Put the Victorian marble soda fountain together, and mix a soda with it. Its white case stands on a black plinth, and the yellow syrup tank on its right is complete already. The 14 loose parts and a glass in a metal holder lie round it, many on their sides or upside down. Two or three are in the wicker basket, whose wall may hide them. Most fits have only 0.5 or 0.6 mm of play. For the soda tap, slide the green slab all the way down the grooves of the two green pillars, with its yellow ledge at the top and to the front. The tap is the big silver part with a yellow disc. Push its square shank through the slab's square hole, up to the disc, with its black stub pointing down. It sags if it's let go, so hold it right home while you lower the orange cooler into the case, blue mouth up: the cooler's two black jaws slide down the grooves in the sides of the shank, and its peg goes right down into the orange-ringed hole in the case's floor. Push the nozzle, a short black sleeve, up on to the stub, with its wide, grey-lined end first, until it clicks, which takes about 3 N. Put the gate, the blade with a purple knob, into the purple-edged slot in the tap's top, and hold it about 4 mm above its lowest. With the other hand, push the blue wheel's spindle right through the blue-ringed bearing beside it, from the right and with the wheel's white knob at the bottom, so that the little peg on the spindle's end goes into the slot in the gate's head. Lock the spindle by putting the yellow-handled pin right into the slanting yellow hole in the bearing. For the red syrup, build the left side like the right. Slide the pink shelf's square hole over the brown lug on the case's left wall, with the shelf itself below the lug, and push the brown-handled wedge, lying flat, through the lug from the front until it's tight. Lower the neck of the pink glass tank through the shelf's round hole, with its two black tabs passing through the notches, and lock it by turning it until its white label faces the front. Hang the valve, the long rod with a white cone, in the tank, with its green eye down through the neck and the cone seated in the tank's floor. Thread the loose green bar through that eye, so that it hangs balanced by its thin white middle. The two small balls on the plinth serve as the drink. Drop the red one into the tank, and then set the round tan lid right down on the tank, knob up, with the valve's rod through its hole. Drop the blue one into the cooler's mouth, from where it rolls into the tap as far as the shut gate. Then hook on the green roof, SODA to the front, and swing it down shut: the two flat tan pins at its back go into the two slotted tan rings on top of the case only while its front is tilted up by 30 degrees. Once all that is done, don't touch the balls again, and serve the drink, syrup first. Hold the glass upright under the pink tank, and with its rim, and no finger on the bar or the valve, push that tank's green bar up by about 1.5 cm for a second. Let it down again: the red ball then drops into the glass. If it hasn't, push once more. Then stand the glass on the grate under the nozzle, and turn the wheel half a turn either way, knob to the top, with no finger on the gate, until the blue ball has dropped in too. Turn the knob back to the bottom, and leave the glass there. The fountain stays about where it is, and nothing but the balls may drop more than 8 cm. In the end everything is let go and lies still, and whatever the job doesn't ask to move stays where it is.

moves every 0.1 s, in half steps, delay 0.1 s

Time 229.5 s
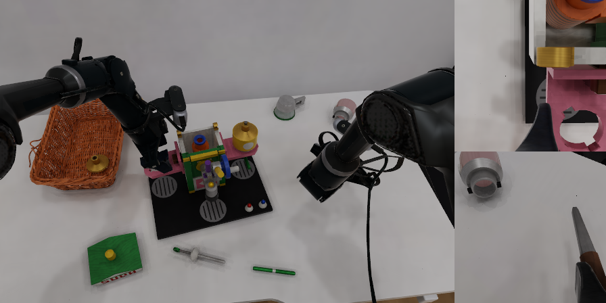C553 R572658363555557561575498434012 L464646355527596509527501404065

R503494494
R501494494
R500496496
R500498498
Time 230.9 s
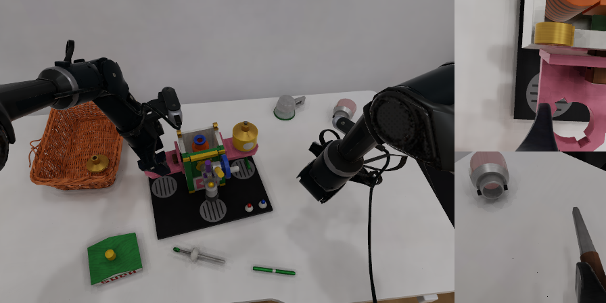C553 R568651360552557564578498438012 L463646352532595505537493407065

R423384464507460487490 L497468449458434459500
R408396460506452483490 L503466456458432457500
R397406461504446482490 L504466460456432457500
R383424464504440480490 L505468470456432457500
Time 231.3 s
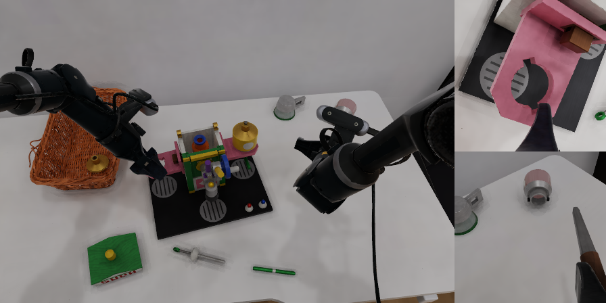C553 R554633354538552576591495458012 L461642344550587500563464431065

R373436467502438478490 L504468478456432457500
R361454468502436476490 L501470488456432457500
R355464467502438476490 L499472494456432455500
R351478467502440480490 L494476501456432455500
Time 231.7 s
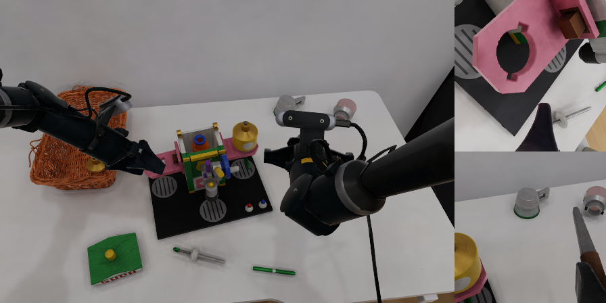C553 R534624348516549586598484491012 L461639341567574503571437469065

R347484466504442484490 L489478509456432455500
R345496466503448488490 L484484514456434457500
R345508464503452490490 L480490516456436457500
R347528462498460496490 L483498512465450466500
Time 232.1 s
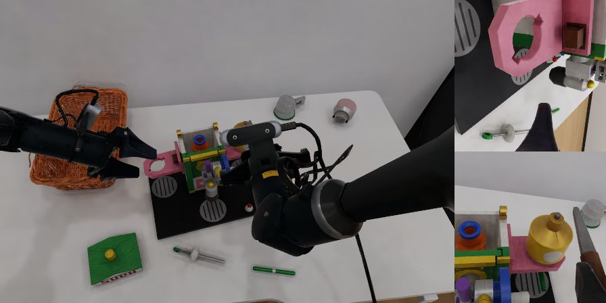C553 R510621342493547588595476521012 L458636343578560516559420512065

R351540461496466500490 L485502509473464473500
R363562466491482511490 L494500503486482484500
R372580471486494519490 L500498498491492491500
R405596484481516532490 L505498492495496493500
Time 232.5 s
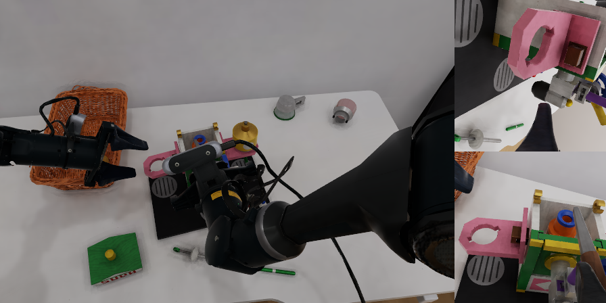C553 R487628336478549584590478537012 L455636345581553525545417533065

R436604495476532542490 L507498493496498496500
R469584507480534538490 L505498492
R489562511485530531490 L505498492
R497534510492518519490 L505498494
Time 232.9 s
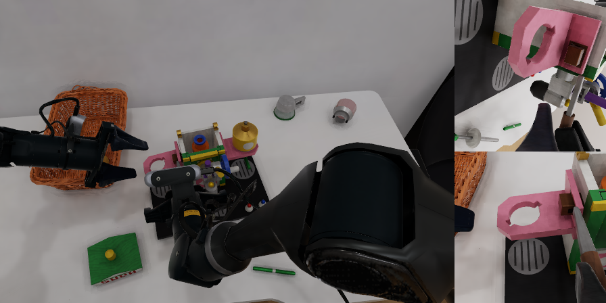C553 R477643335480554582597498525012 L456636345581553525544417534065

R497516508497510512490 L502496496
R497506508499506506490
R497504508
R499504508
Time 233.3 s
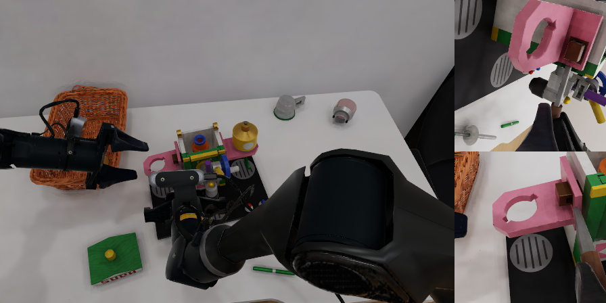C553 R477646335482555581598504520012 L456636344582552524543417535065

R499504508
R499502506
R497500506
R499498506
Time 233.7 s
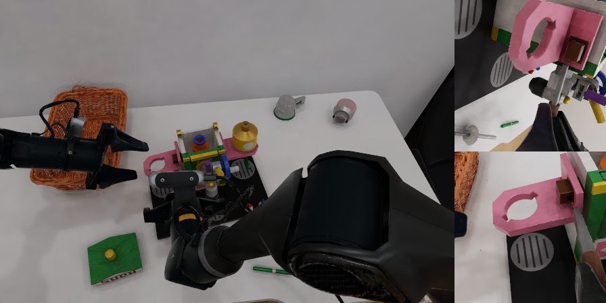C553 R477647335482555581598504519012 L456636344582552524543417535065

R500498504
R502498502
hold
hold
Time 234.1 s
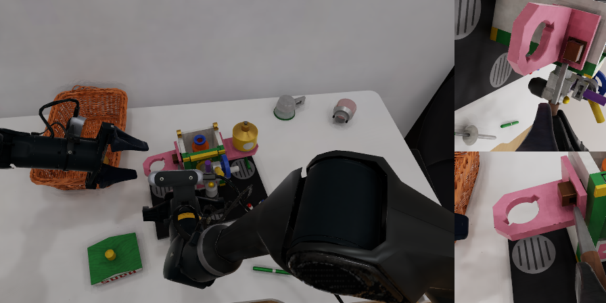C553 R476647335482555582598505519012 L456636344582552525543417535065

R500498502506498499490
R498498502512494497490
R498498502512494497490
R500500498508496499490
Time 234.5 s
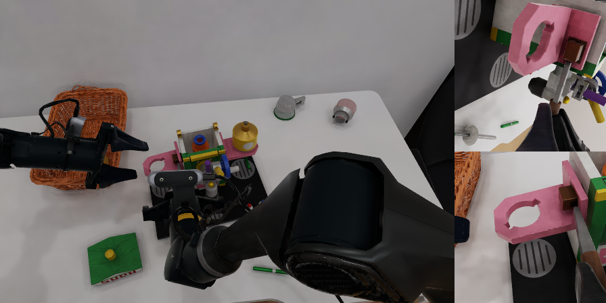C553 R476646336481552583598504520012 L456636344582552525543417535065

R502502496
R502504496
R503504494
R504504496
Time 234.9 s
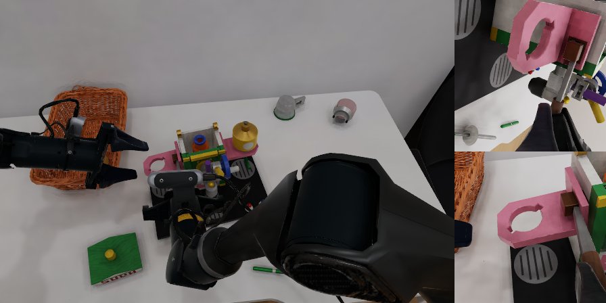C553 R476646337480550584598504520012 L456636344582552525543417535065

R502504496
R500504496
R500502496
hold
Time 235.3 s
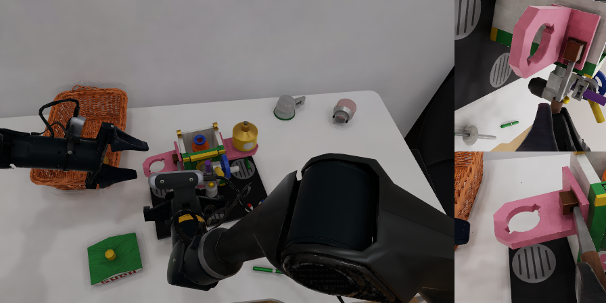C553 R476646337480550584598504521012 L456636344582552525543417535065

hold
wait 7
R500500504
R501500508
R501500508
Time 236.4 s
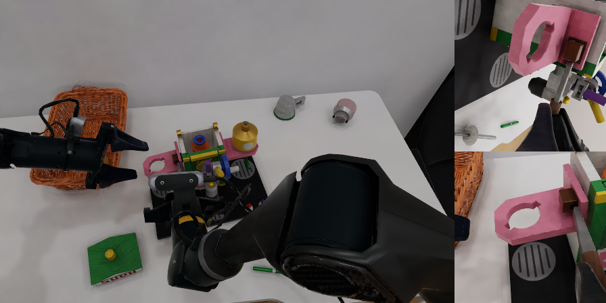C553 R476646336480550584598503521012 L456636344582552525543417535065

R501500510
R499500512
R499500512
R499500514
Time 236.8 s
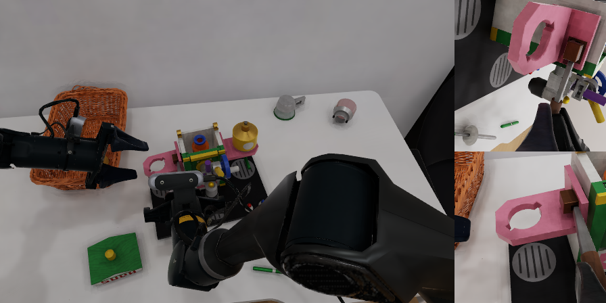C553 R476646336480550584598503521012 L456636344582552525543417535065

R497500514
R497500512
R497500510
R497500510
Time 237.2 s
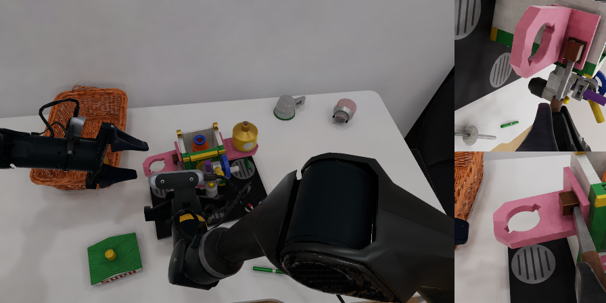C553 R476646337480550584598503521012 L456636344582552525543417535065

R497500510
R497500510
R498498504
hold
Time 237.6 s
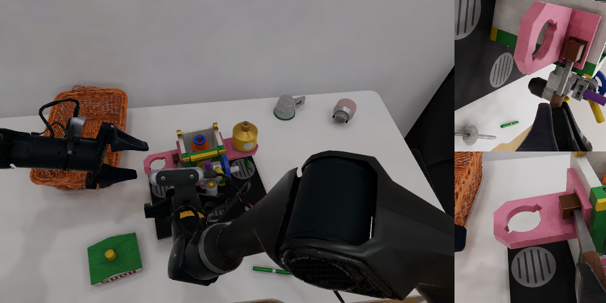C553 R476646338480550584598504520012 L456636344582552525543417535065

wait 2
R500500502
R499500506
R499500512
R498500518
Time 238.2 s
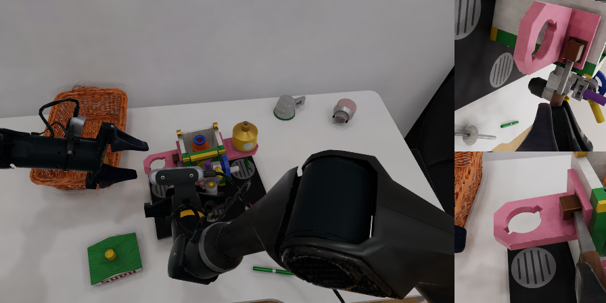C553 R476646339480550584598504521012 L456636344582552525543417535065

R498500522502500498490
R498500522
R498500516
R498500516
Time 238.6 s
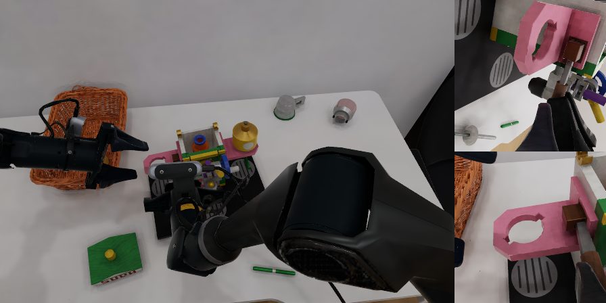C553 R475646342480550584598503521012 L456636344582552525543417535065

R500500518
R500500516
R501498512
R501498512
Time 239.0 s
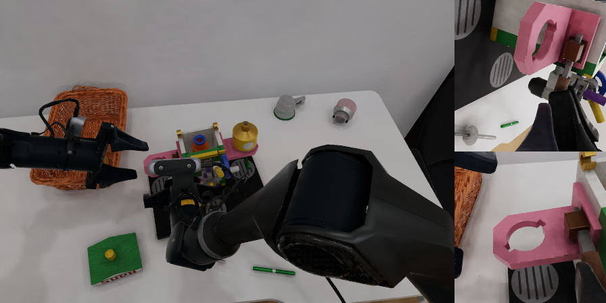C553 R475646343480550584598503521012 L456636344582552525543417535065

R501498512
R501498510
R501500510
R501500510
R501498510
R501498510
R501498510
R501500510
R501498510
R501498510
R501498510
R501498510
R501500510
R501498514
R502496516
R502496516
R502496516
R502496516
R502496516
R502496516
R502496516
R502496518
R502496518
R500500500
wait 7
R500498498
R500498496
hold
hold
R500498496500500500514
R500498496500500500510
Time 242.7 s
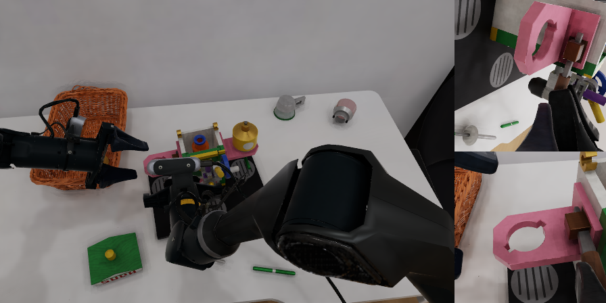C553 R475646344480550584598503521013 L456636344582552525543417535065

R500498496500500500507
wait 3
R503494488
R506490479
R507486475
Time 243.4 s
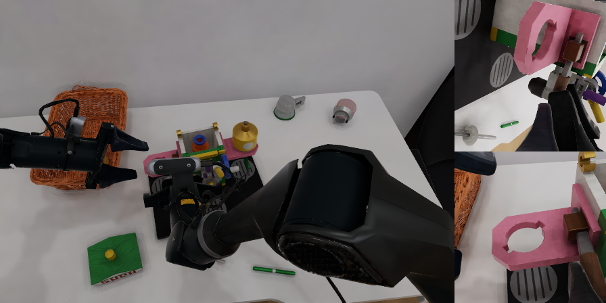C553 R475646343481550584598502521022 L456636344582552525543417535065

R502488478
R500488480
R502490480
R504490478
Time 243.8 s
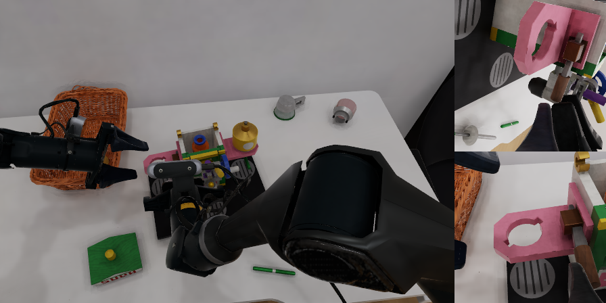C553 R476644341481550585598502521022 L456636344582552525543417535065

R504490478
R504490478
R502492482
R501494488
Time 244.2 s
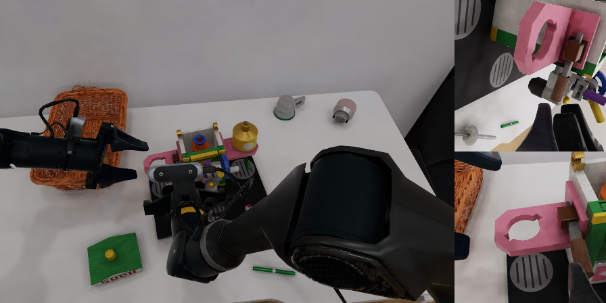C553 R476643338481550585598502521022 L456636344582552525543417535065

R499496492
R501498494
R501498494
R499498494
R499498494
R498498496
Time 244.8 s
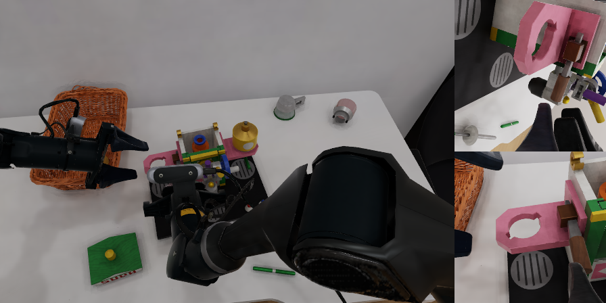C553 R476642337481550585598502521022 L456636344582552525543417535065

hold
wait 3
R505486515499500506500 L502484500504502500500
R509470527501502512500 L502468500508504503500
R522436557501506526500 L502434498517506510500
